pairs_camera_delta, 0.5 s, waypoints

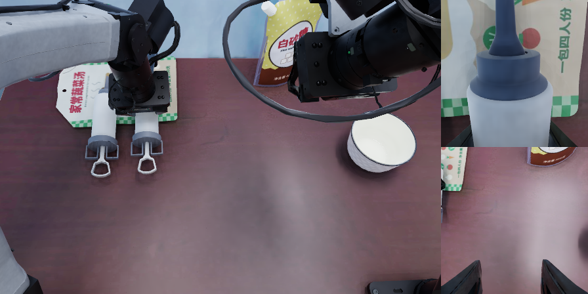R 116 -84 426, -22 3 97, 97 -10 23, 46. L -145 -74 655, -6 30 95, 99 -7 8, 44. Camera 584, 3 -49 -87

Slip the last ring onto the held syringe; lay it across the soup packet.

R: rotation rx=+0.0 ry=-0.1 rz=+0.0 grip=+1 | L: position x=+1 y=+6 z=+12 rotation rx=+0.3 ry=+0.1 rz=+0.0 grip=-3
